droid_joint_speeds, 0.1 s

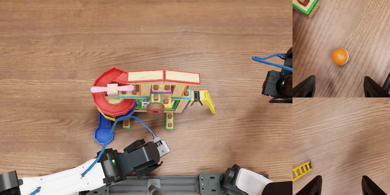R joints -20 78 74 -69 -1 -3, 276 -350 225, 29 -10 -95, -29 -96 1, 44. L joints -70 66 24 -19 -4 -8, 98 14 63, 23 -44 -87, -88 -48 1, 53. Camera 26 42 910, 31 -2 -95, -1 -100 2

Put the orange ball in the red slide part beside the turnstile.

[-0.02, 0.00, 0.01, -0.01, -0.01, -0.02, 0.52, 0.18, 0.47, -0.06, 0.57, 0.18, 0.31, 0.43]
